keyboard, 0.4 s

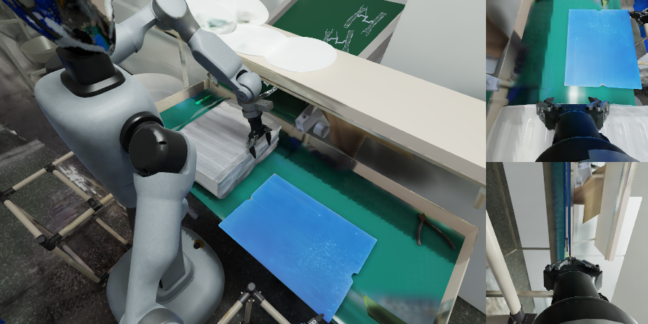R 251 897 169, 84 0 55, 0 -100 0, 2. L 96 786 760, 25 94 -21, -63 0 -78, 102. Camera 912, 1 75 67, 100 -1 0

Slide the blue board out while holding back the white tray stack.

R> d18 f5 s4 e3 x2 L> d1 r43
